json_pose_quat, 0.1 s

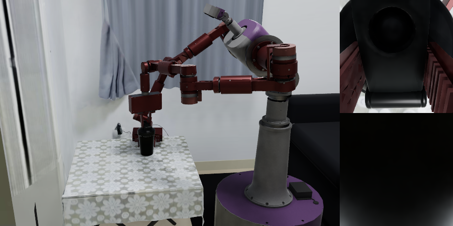R 503 -92 50, 10 99 -6, 99 -10 1, 74. L 504 -89 165, 0 0 -100, -95 -31 0, 32. Camera 588 1772 904, -10 -93 -34, -99 11 0
{"right": {"position": [0.503, -0.092, 0.050], "rotation": [0.456, -0.538, -0.492, -0.511], "gripper": 0.074}, "left": {"position": [0.504, -0.089, 0.165], "rotation": [0.001, -0.811, 0.586, 0.002], "gripper": 0.032}}

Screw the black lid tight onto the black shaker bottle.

{"right": {"rotation": [0.456, -0.538, -0.491, -0.511], "gripper": 0.040}, "left": {"position": [0.505, -0.089, 0.166], "rotation": [0.001, -0.796, 0.606, 0.002], "gripper": 0.000}}
